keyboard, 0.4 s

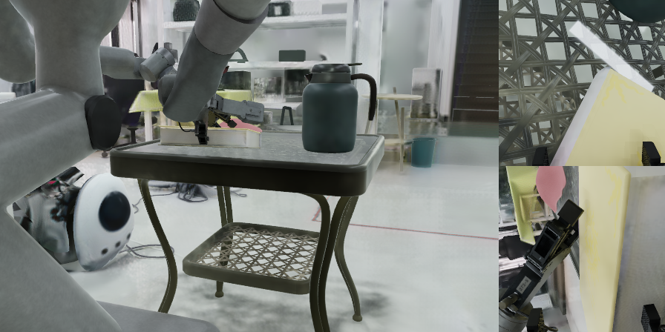R -105 86 1059, 5 29 96, -3 96 -29, 70. L -57 116 1185, 75 65 -12, 26 -46 -85, 70. Camera 500, 0 18 98, 100 0 0

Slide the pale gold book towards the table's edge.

R> a4 s51 q1 L> a3 s50
